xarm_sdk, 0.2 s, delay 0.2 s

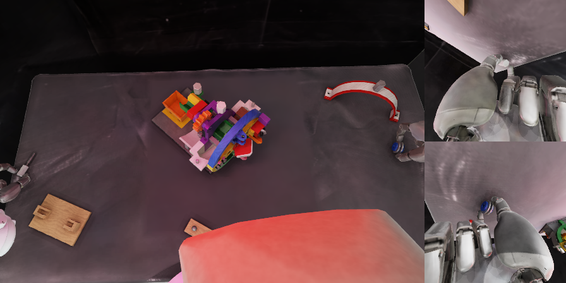R 449 -458 23, 0 0 -100, -95 31 0, 40, tips -50 -70 200, -47 -119 200, -25 -78 97, -5 -81 91, 14 -87 81. L 406 594 11, 52 -22 -83, 40 91 1, 26, tips -46 77 196, -45 111 195, -27 76 99, -5 79 94, 13 84 84. Camera 175 75 803, 37 -1 -93, -3 -100 0
right.set_servo_cartesian([449.2, -458.1, 22.6, -179.8, 0.1, -108.2])
right.set_gripper_position(356)
right.move_thumb(-50.2, -69.6, 200.0)
right.move_index(-47.3, -118.6, 200.1)
right.move_middle(-24.8, -77.6, 96.5)
right.move_ring(-4.7, -80.5, 90.7)
right.move_little(13.5, -87.0, 81.4)
left.set_servo_cartesian([406.1, 593.8, 11.3, 179.0, 34.2, 155.6])
left.set_gripper_position(236)
left.move_thumb(-46.2, 76.5, 195.6)
left.move_index(-45.0, 110.9, 195.4)
left.move_middle(-26.5, 76.2, 98.7)
left.move_ring(-5.4, 78.8, 93.9)
left.move_little(13.2, 84.3, 83.6)

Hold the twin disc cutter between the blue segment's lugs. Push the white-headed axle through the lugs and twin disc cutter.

right.set_servo_cartesian([449.3, -456.5, 20.7, -179.8, 0.1, -107.8])
right.set_gripper_position(239)
right.move_thumb(-48.4, -73.1, 199.2)
right.move_index(-46.3, -115.9, 199.4)
right.move_middle(-24.9, -77.7, 96.4)
left.set_servo_cartesian([407.7, 591.7, 10.3, 179.1, 34.3, 155.7])
left.set_gripper_position(80)
left.move_thumb(-42.6, 83.1, 192.7)
left.move_index(-43.4, 106.2, 193.6)
left.move_middle(-26.5, 76.1, 98.8)
